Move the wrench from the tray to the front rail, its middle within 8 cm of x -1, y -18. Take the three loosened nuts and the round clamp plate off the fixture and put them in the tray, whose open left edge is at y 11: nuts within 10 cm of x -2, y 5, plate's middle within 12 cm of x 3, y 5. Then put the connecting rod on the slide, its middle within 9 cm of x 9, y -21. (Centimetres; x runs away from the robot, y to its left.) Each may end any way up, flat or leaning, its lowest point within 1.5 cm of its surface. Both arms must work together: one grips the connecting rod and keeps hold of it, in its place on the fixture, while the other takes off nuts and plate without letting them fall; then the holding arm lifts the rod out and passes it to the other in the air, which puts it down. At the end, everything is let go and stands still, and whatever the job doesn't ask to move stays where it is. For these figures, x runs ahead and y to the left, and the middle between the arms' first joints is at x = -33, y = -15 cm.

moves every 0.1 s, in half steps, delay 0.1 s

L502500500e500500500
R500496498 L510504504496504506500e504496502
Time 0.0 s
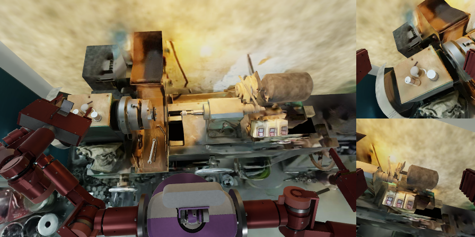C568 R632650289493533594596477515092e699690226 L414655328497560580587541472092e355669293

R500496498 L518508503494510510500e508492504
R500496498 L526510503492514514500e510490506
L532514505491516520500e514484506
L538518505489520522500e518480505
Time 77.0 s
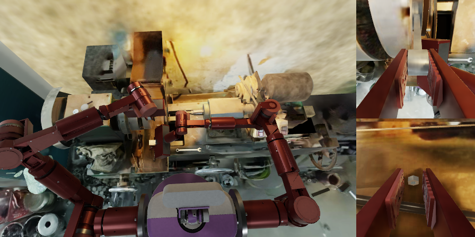C568 R463777319444582496495501600017e597708334 L469714338500600509600500505016e396623279

R524434507504500504500
R537416515508500506500
R551408528514498512500
R559404540521498517500
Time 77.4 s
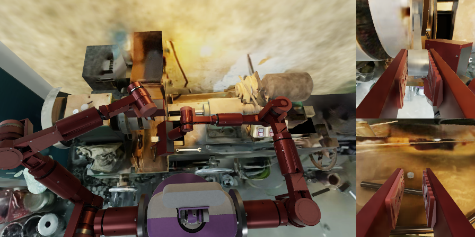C568 R468762321440580500494496600017e604700334 L469714338500600509600500505016e396623279

R558404550521500517500
R556406558519500517500
R540410571517498515500
R531416587512498514500
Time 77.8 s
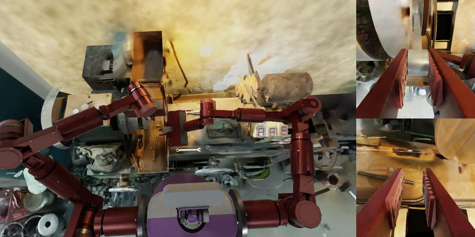C568 R480742332431571510494481598017e623693333 L469714338500600509600500505016e396623279

R519426589508498512500
R509434588508500512500
R502452572506500510500
R498468554504500506500
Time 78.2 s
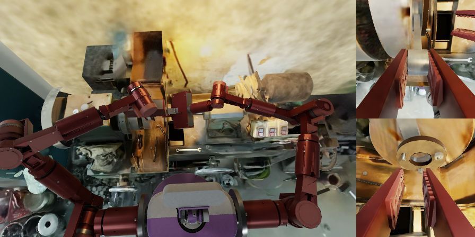C568 R483726350424564514494473596017e630693331 L469714338500600509600500505016e396623279

R485492531
R474514513
R476518505
R480516501
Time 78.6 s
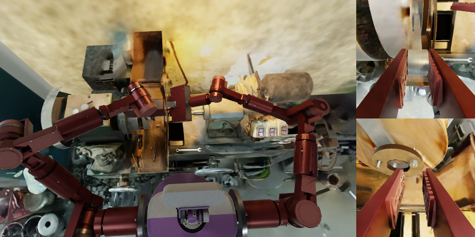C568 R480725356423562515495472596017e627695332 L469714338500600509600500505016e396623279

R490508500
hold
hold
hold
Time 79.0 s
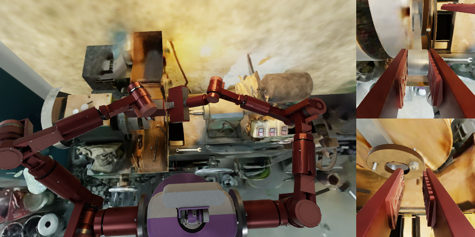C568 R478727356423562514495472596017e625696332 L469714338500600509600500505016e396623279

R492508502
R482516505
R482516503
R484512503
R490506500
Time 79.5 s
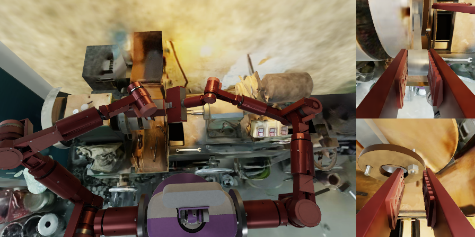C568 R475729357423562515495472596017e623697333 L469714338500600509600500505016e396623279

hold
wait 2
R500502500
R498504500
R496502500
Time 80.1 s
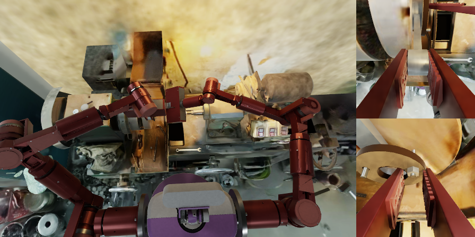C568 R474730357423562515495471596017e622697333 L469714338500600509600500505016e396623279

R498502500
R500502500500500500482
R500500500500500500482
R500500500500500500491
